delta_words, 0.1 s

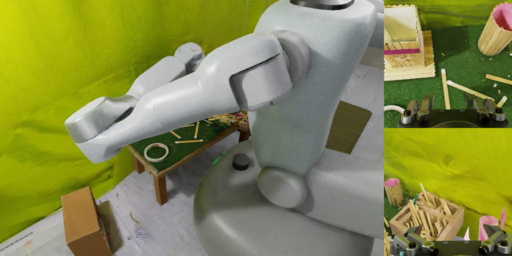R 326 410 1102, -77 59 24, 30 -1 96, 97. L -72 593 803, -22 93 31, 80 -1 60, 47. Camera 687, 0 63 78, 100 0 0

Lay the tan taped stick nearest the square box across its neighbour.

L right 2 down 2 away 6 tipnear 1 tipright 1 close 1
